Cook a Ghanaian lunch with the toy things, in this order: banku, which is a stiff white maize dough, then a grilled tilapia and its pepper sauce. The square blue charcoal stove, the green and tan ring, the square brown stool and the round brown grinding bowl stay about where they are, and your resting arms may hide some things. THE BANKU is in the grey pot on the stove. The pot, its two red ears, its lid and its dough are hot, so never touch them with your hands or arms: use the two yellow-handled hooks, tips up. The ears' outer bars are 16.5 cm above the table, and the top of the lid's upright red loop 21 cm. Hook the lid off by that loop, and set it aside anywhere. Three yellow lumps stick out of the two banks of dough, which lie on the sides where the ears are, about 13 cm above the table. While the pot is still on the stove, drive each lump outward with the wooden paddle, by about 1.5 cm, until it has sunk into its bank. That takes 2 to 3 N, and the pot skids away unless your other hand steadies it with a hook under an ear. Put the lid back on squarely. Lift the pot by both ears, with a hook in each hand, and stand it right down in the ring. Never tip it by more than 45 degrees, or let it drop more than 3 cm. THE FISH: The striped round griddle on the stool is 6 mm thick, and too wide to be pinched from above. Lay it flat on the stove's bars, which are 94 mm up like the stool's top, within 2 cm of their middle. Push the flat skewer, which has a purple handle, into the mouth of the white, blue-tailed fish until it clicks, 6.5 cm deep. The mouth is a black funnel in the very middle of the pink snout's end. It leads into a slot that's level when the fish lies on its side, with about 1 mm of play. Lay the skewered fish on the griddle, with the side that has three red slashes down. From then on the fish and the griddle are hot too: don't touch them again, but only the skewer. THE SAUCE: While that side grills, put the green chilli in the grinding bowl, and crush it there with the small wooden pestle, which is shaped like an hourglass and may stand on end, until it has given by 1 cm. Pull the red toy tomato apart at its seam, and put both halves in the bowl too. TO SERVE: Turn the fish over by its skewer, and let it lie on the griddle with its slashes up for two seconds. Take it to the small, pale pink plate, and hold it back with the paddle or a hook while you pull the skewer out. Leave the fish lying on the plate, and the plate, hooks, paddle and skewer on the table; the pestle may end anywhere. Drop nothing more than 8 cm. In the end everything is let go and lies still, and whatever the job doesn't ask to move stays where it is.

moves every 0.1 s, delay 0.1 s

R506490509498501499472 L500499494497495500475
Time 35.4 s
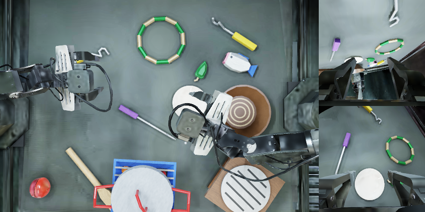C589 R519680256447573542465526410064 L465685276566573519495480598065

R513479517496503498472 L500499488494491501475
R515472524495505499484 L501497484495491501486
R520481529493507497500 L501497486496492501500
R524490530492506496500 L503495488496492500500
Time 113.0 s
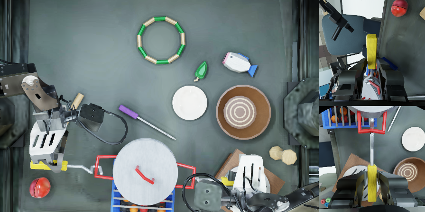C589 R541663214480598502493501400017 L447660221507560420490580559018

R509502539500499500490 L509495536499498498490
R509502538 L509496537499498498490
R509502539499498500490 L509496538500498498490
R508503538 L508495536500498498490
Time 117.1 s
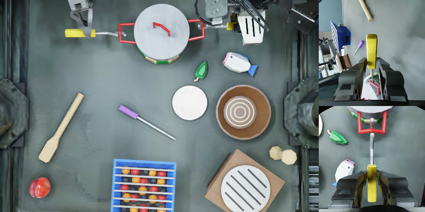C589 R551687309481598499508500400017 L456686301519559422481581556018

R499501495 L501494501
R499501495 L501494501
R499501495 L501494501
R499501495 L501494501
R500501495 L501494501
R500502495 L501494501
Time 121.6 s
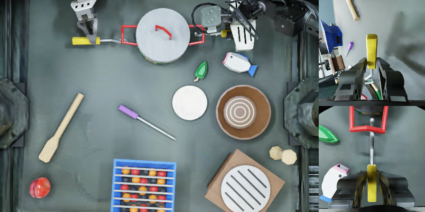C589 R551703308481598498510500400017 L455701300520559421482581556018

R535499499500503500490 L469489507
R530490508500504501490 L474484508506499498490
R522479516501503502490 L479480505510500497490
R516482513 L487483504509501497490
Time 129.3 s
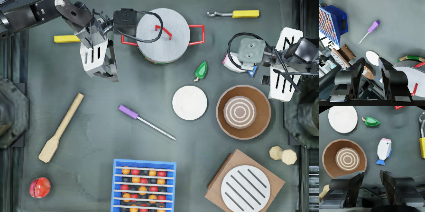C589 R566673272486599501478498402031 L479674271542574448488561578026

R504498459500504497500 L536494475486497495500
R504500458500504497500 L536496474486497495500
R504501459500504498500 L535497475486497496500
R504503459500503498500 L535496475486497496500
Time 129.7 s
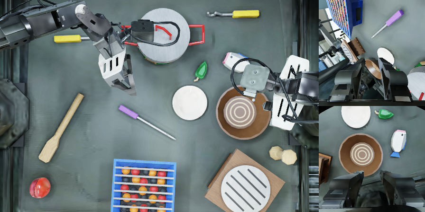C589 R568672257488599502471498404031 L490673262547562438489574566026

R503503473 L525496483491498497500
R501503473501502498500 L525497483491497497500
R500502469501504497500 L528498481489497496500
R500503460501503497500 L532498476487497496500
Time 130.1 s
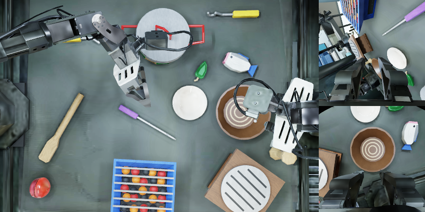C589 R569672248488599502466498406031 L497673256551554432489582557026

R498502472 L524498481491499496500
R497501472501502499500 L524497482491498496500
R497501468500504500500 L527498481489498495500
R497501460500503500500 L532499477487497495500
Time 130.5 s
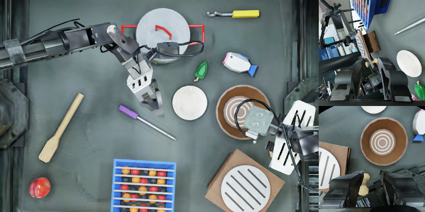C589 R570673237491600502461499408031 L505674249554542427490589544026

R496500470 L524498481491498496500
R497501470501502500500 L524498480491499496500
R498502466501504500500 L527497478489498495500
R499504458501504500500 L531498474486498495500
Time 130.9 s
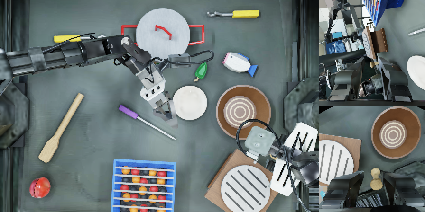C589 R571674225493600502457499410031 L513675242558530424492594532026

R498502469 L522496480490499496500
R498503470500502500500 L522498480491499496500
R498503466500504500500 L526498479489498495500
R499504457500504500500 L530500477487498494500
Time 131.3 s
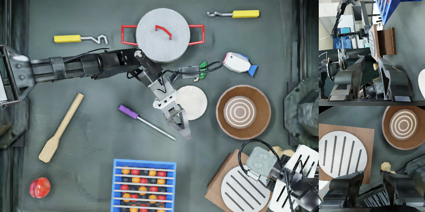C589 R572675213494600503451500413031 L523677234561516423494598516026

R499503467 L521497480491499495500
R500504468500501500500 L519498482493499496500
R499505466500503500500 L519499484494499496500
R500505464500503500500 L519501485494499496500
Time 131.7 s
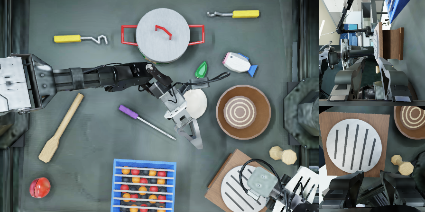C589 R573677203496600503448501415031 L529679228563507423496600507026

R500504468 L516500485495500496500
R500508478500501500500 L513500487497500496500
R500511486 L511500490499500497500
R500512491501501501500 L509502491
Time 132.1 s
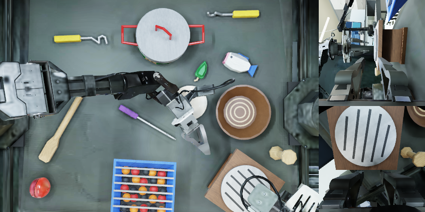C589 R574680194497600503445501417031 L534683224564502423498600501026

R500511493 L509500493
R501512496 L508498493
R502511497502500500500 L507497494500500497500
R502511498 L506497495500500497500
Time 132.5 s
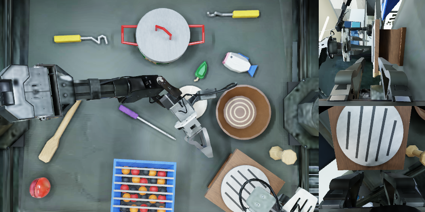C589 R574683191496600503444500417031 L536685222564502423497600501026

R502508499 L505496496
R501505500 L504494497
R500501500 L502494498
R498499500500500501500 L500494499500500498500
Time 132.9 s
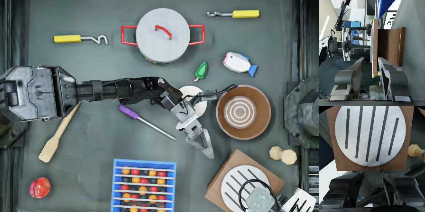C589 R574684191497600503443501418031 L536686221564502423498600500026

L500493499
L500494499
L500494499
L500494499
L500494499
L500494499
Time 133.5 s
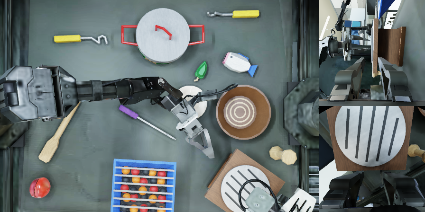C589 R574684191496600503444501417031 L536686221565501424498600500026

L500496499
L500494499
L500494499
L500494499
L500494499
L500494499
L500494499
L500496500
L501495499
L500496499
R499508502501500499500 L500496499
R498516503 L501495500
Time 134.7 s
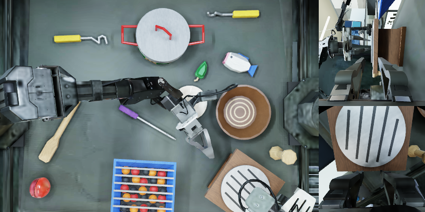C589 R574684191496600503444500417031 L536686221564501424498600500026

R499515504 L500496499
R500511505 L500496499
R492507509 L500496499
R484506514 L500496499
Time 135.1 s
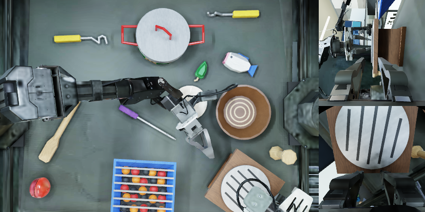C589 R573686191496600503444500417031 L536686221564501424498600500026

R475505518 L500496499
R470504521501502500500 L500496500
R469503521 L501497500
R471504522 L500496499
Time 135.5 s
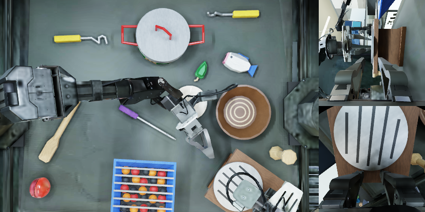C589 R567686195497600502444500417031 L536686221564501424499600500026

R479504515 L500496499
R500500500500500500500 L500496499
R500500500500500500500 L500496499
R502500498 L500496499
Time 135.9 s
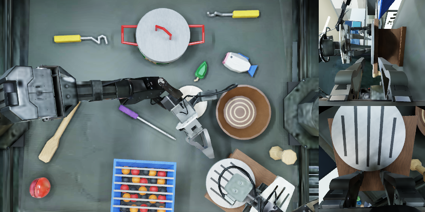C589 R564686197497600502442499418031 L536686221564501424499600500026

L500497499
hold
hold
hold
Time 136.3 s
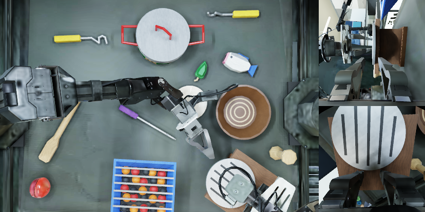C589 R564686197497600502442499418031 L536685221564501423499600500026

hold
R500486506500499500533 L502501496
R499473512500499501533 L503502491500501499500
R497466515499500501521 L504502488
R497475526500500501505 L506504489
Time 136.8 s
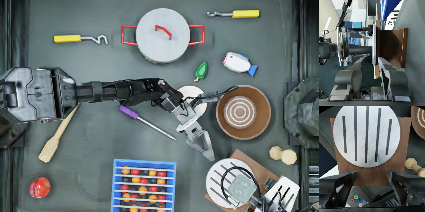C589 R564681198496600502444499417061 L536684219564500423500600500026

R499486536501499500500 L507508491
R501493543 L507511492
R502498535 L505513495
R503499535502500498500 L506514493
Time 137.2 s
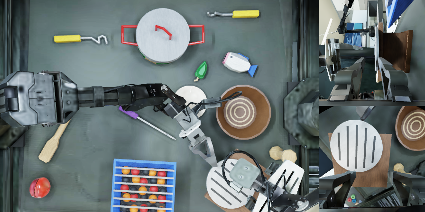C589 R563674211495600501446498416063 L538683216564499423501600500026

R503499538502498498500 L508512490
R502498544 L509513487
R501500532 L507512489
R502501531501500499500 L504511493
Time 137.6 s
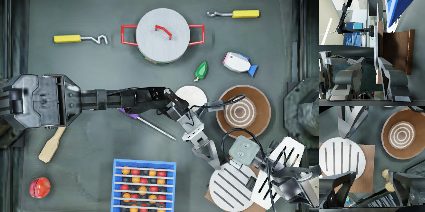C589 R563672223495600502447499415063 L540684214564499423502600501026

R502501535501498499500 L502512497
R502501543 L501512497
R502502532501501499500 L501512497
R502504531501500499500 L501509499
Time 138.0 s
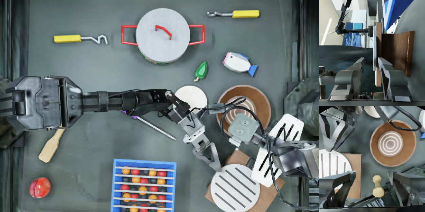C589 R562671233494600503450499413063 L541685213564500423501600501026

R501505534 L500507504
R500505542500500500500 L500506507
R501505530 L500505505
R501509528500500499500 L500505505500499501474
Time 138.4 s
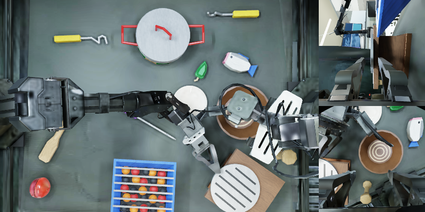C589 R562671245493600503452499412063 L540686212563500422501600500026

R501513531 L500505505500499501474
R502516540500499497500 L500505505500499501487
R502513528500501497500 L500505505500499501495
R502516525 L500505505500499501495
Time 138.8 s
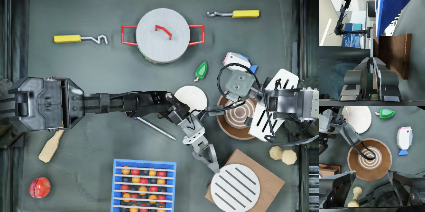C589 R561674256492600504455500411063 L540686212563500422501600500006

R502519528499499498500 L500505505500499501495
R502522536499499499500 L500505505
R502526536 L500505505
R502529533499500499500 L500505505
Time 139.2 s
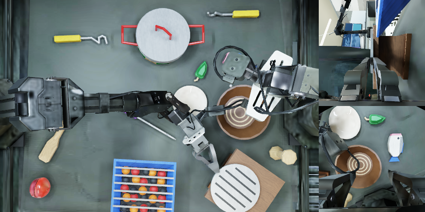C589 R560679267492600504457500410063 L540686212563500422501600500006

R502531532 L500504504
R502523521 L500505505
R503524520499501499500 L500504505
R503528522 L501504504
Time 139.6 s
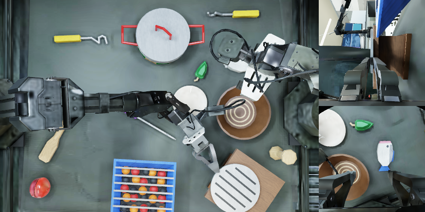C589 R560686277492600504458501409063 L540686212563500422500600500006

R503532528499500500500 L501503505
R503524520 L500503504
R504527514 L499488503
R503532511498500499500 L499474503
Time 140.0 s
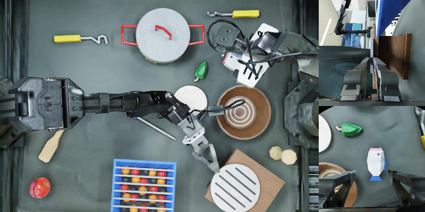C589 R560694285491599505460501408063 L540686212563500423500600500006

R504531510 L499468502
R505520506 L494458505
R504511501 L490446508500500496495
R504506499 L488443510499499495495
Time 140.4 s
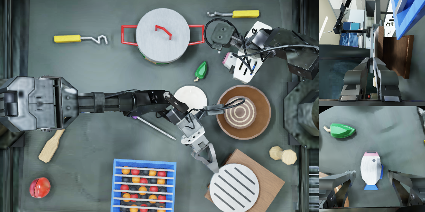C589 R559701289491600504461501408063 L539682213563503423496600501006

R503504498 L478453509499500495495
R502503498499501500500 L467464508499502496495
R502501498 L463471507499503496495
R502502498 L460476507500502496495
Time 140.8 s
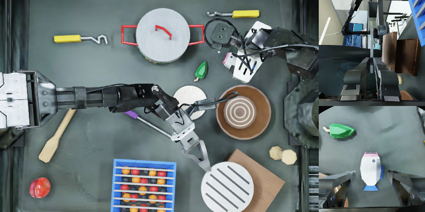C589 R559702289491600504461501408063 L530672215563502422497600500006

R501501498 L459480508500502496495
R502502499 L458483508500502497495
R502502498 L469485506499502497495
R502502499 L469488506500502497495
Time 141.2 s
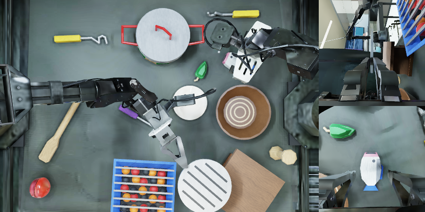C589 R559702289491600504461501408063 L516670218561501421498600500006

R502502498 L464491506500502497495
R502502499 L459492507500502497495
R502502498 L471491506500502497495
R502502498 L472496506499502497495
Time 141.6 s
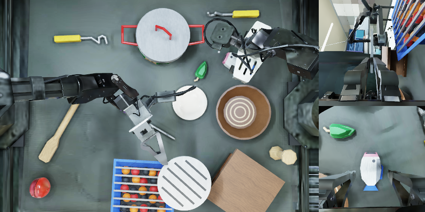C589 R559702289491600504461501408063 L505670220560501420498600500006

R501501499 L467501506499502497495
R502501499 L461505507499502498495
R501501499 L474501505
R502501499 L475505505
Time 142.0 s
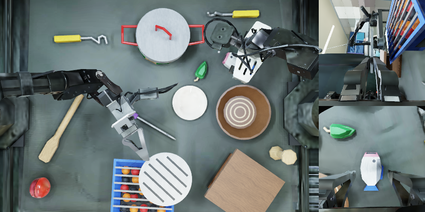C589 R559702289491600504461500408063 L494673222559501419499600500006

R502502499 L472512504500502499495
R501501499 L469516505
R502502499 L475514505
R502502499 L480516503
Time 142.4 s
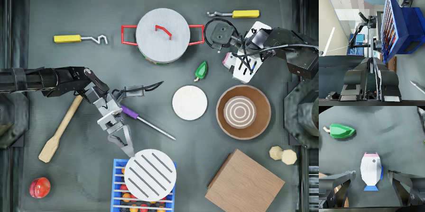C589 R559702289491600504461500408063 L484678224558501418501600501006

R502501499 L484518501
R502502499 L486516501
R502502499 L489513501
R501501499 L494512501
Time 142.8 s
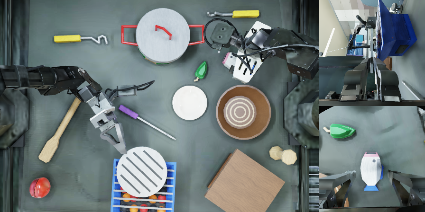C589 R559702289491600504461500408063 L480683224558501418501600501006

R502502499 L498510501498501500495
R502501499 L500509500
R502502499 L501508501
R502501499 L502506501500501499495
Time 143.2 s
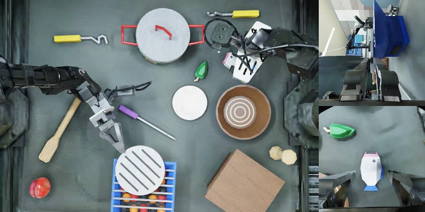C589 R559702289491600504461500408063 L480686225557500418500600500006

L501504501
R501501499 L501503501
R502502499 L499505499
R501501499 L497506498500501501495
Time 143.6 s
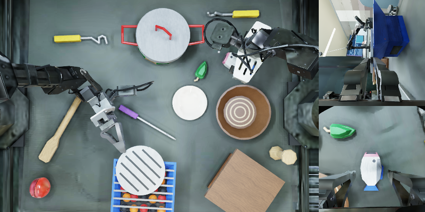C589 R559702289491600504461500408063 L480686225557499418501600500006

R501501499 L497506498
R502502499 L498506499
R501501499 L498505498
R502501499 L497505498
R502502499 L497506498
R502502499 L498505498
R502501499 L498505498
R502501499 L497506498
R501501499 L498505498
R501501499 L497506498
R502502499 L498505498
R501501499 L498505498
R501501499 L497506498
R502502499 L497505498
R501501499 L498505498
R501501499 L497505498
R503511499 L497506498501501501523
R505522498 L498505498501501501523
R506528497 L497505498500501501516
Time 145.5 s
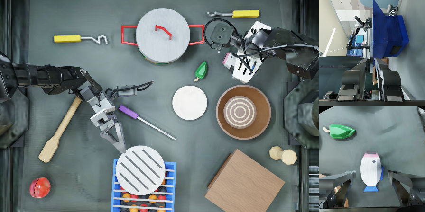C589 R559703289491599505461500408064 L480687225557500418501600500018

R505527498 L497504498
R504518498 L497503498
R504510498 L497503498
R502504499 L497503498
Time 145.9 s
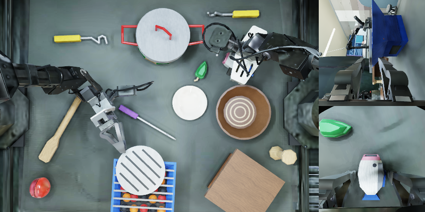C589 R559710289490599505461500408064 L480687225557500418501600500027

R501501499 L497504498
R501501499500501499460 L492500507506501505500
R501502500500501499460 L486497517513500509500
R501501500500501500460 L492491522518500509473
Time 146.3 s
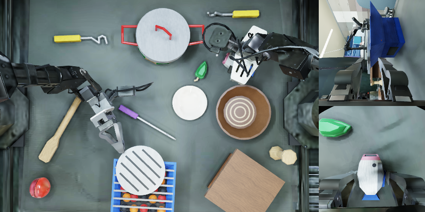C589 R560710289491599505461501408051 L478688225556505417496600504027

R500501499499501500460 L500490521520500508473
R500501500499501500460 L508493510520503508486
L515494503520505508500
L518494500520506507500
